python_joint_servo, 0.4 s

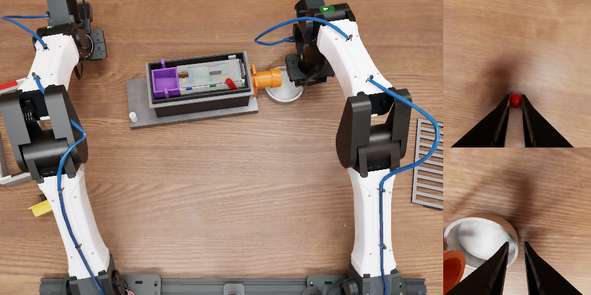R joints 10 145 127 -73 0 1, 483 -171 19, -1 -1 -100, 15 -99 1, 25. L joints 10 140 111 -32 1 2, 575 353 16, 47 7 -88, 14 -99 0, 19. Camera 28 35 895, 31 -1 -95, 0 -100 1
right.servo_j([0.172, 2.533, 2.215, -1.266, 0.002, 0.023])
right.gripper.move(0.025)
left.servo_j([0.172, 2.447, 1.930, -0.551, 0.010, 0.038])
left.gripper.move(0.019)

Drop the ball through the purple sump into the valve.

right.servo_j([0.179, 2.479, 2.277, -1.336, 0.003, 0.022])
left.servo_j([0.133, 2.355, 2.044, -0.745, -0.006, 0.001])
left.gripper.move(0.000)
